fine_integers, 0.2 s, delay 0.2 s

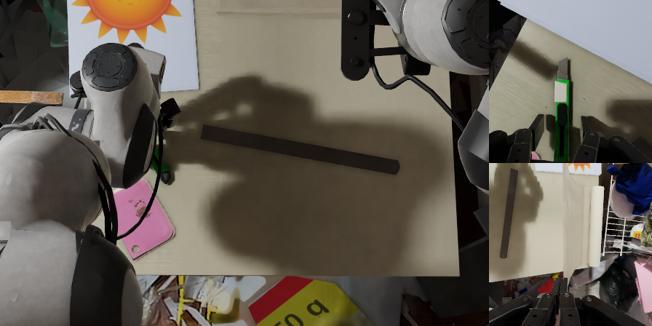R 304 -192 437, 37 -21 -91, 80 -42 42, 3. L 434 138 22, 0 -1 -100, 3 -100 1, 45. Camera 55 153 1309, 20 -11 -97, -47 -88 0
30400,-19192,43717,23553,14202,2984,339,43372,13784,2189,31337,398,-52,4538

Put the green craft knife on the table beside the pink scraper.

30601,-18913,43737,23628,14181,3159,5,43857,13511,1547,31438,454,5,4569
